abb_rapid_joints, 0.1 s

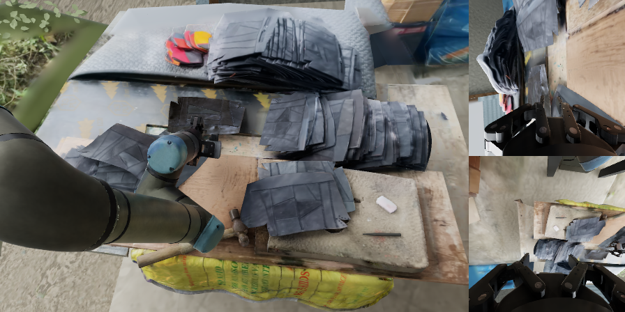R joints 45 -128 111 -95 -70 -40, 371 -442 412, 47 0 -88, 1 100 1, 88. L joints 51 -54 113 -194 -69 -109, 687 125 70, 74 -13 -66, -65 12 -75, 31. Camera -1 6 854, 62 2 -78, 1 -100 -2
T_ROB_R: MoveAbsJ [44.6,-127.6,111.4,-95.0,-70.5,-40.3], vmax, fine, tool0;
T_ROB_R: g_MoveTo 87.6;
T_ROB_L: MoveAbsJ [50.9,-54.3,112.8,-194.0,-68.6,-109.2], vmax, fine, tool0;
T_ROB_L: g_MoveTo 30.5;

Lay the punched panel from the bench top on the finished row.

T_ROB_L: MoveAbsJ [49.7,-50.9,109.5,-193.1,-67.7,-110.5], vmax, fine, tool0;
T_ROB_L: g_MoveTo 30.2;
